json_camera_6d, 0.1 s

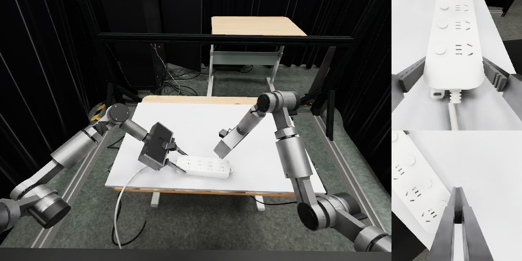R 102 87 725, -25 51 83, 68 -52 52, 0. L -43 128 726, 71 56 43, -13 70 -70, 66. Base. Head 0 45. Camera 626, -1 -71 -71
{"right": {"position": [0.102, 0.087, 0.725], "rotation": [-0.690, -0.690, 0.218, 0.681, -0.517, 0.519], "gripper": 0.000}, "left": {"position": [-0.043, 0.128, 0.726], "rotation": [0.696, -0.438, -0.569, -0.132, 0.702, -0.700], "gripper": 0.066}, "base": [0.000, 0.000, 0.000], "head": [0.000, 0.785]}

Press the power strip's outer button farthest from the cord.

{"right": {"position": [0.095, 0.091, 0.706], "rotation": [-0.688, -0.694, 0.213, 0.682, -0.517, 0.518], "gripper": 0.000}, "left": {"position": [-0.043, 0.128, 0.726], "rotation": [0.696, -0.438, -0.570, -0.131, 0.702, -0.700], "gripper": 0.050}, "base": [0.000, 0.000, 0.000], "head": [0.000, 0.783]}
